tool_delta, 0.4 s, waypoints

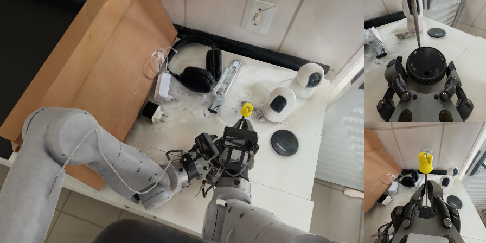R 145 685 295, 20 5 98, 98 1 -20, 5. L 127 875 276, 85 24 46, 47 0 -88, 102. Camera 904, 0 92 40, 100 0 0

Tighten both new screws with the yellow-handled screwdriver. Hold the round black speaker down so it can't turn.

R501506499533499499495 L500501500500498500459
